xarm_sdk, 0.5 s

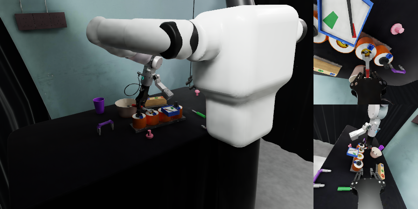R 437 -173 173, 17 87 -46, 91 4 42, 29. L 491 101 86, 26 15 -95, -48 88 1, 14. Camera -438 532 525, 80 -46 -39, -50 -87 -1
right.set_servo_cartesian([437.0, -173.1, 173.3, 137.2, -51.6, 128.5])
right.set_gripper_position(342)
left.set_servo_cartesian([491.4, 100.8, 86.2, 179.5, 17.7, -151.7])
left.set_gripper_position(161)

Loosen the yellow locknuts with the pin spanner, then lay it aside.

right.set_servo_cartesian([437.1, -173.0, 173.5, 137.1, -51.6, 128.6])
right.set_gripper_position(354)
left.set_servo_cartesian([491.7, 91.2, 130.6, 180.5, 17.7, -156.2])
left.set_gripper_position(0)
